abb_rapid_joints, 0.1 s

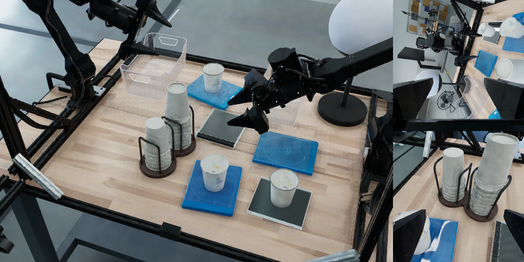R joints 13 79 45 4 -4 -2, -103 -68 190, -26 83 -49, 96 29 0, 79. L joints -19 54 57 -24 -18 -112, -59 142 340, -1 -94 -35, -26 34 -91, 79. Camera -977 -293 917, 70 26 -66, 34 -94 0
T_ROB_R: MoveAbsJ [12.6,78.6,44.8,3.6,-3.8,-1.7], vmax, fine, tool0;
T_ROB_R: g_MoveTo 78.5;
T_ROB_L: MoveAbsJ [-18.9,53.8,56.8,-24.0,-17.5,-111.9], vmax, fine, tool0;
T_ROB_L: g_MoveTo 79.0;

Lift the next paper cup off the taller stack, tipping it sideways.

T_ROB_R: MoveAbsJ [11.6,82.8,49.2,3.6,-2.6,-1.0], vmax, fine, tool0;
T_ROB_R: g_MoveTo 73.6;
T_ROB_L: MoveAbsJ [-18.5,53.7,56.3,-23.3,-16.8,-116.7], vmax, fine, tool0;
T_ROB_L: g_MoveTo 79.8;
